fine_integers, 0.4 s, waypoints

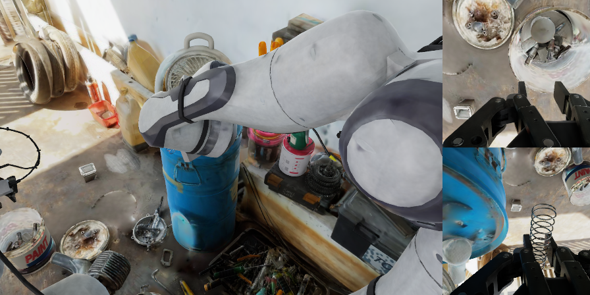R 530 136 603, 38 48 -79, -70 71 9, 21. L 532 667 335, 19 0 -98, -49 86 -10, 38. Camera -110 5 1150, 74 -4 -67, -3 -100 2
53035,13614,60289,-9257,23628,4283,2057,53224,66747,33535,-7722,28580,-787,3765

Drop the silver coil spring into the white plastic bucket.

53042,17080,59676,-11572,21460,5471,13,52317,61647,39587,-5663,28708,-4349,3704
